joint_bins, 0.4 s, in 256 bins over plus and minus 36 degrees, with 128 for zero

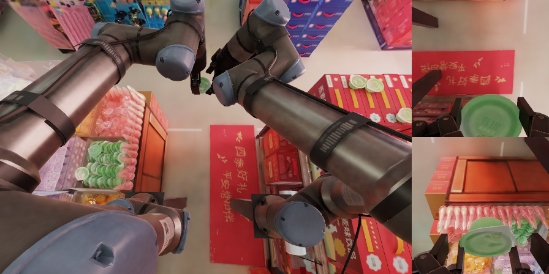R joints -59 -94 -114 -45 115 124, 470 3 467, -1 50 -87, -100 -1 1, 87. L joints -100 -94 -106 -70 90 -101, 470 44 453, 1 0 -100, 100 1 1, 62. Camera 74 -6 1017, 32 2 -95, 2 -100 -2

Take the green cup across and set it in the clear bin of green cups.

128 128 128 128 128 128 255 161 118 115 150 128 133 134
